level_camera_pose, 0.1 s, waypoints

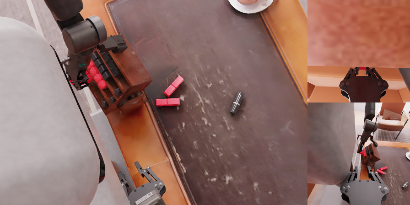R -46 753 14, -47 42 78, 86 0 52, 30. L -222 1000 265, -28 95 -16, 53 2 -85, 19. Camera 1124, 0 98 20, 100 0 0
R489688253453542578586500552030 L445750316472595484553502415019

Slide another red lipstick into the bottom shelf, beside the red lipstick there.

R489688253453542578586500552031 L448754319472595484553501415000
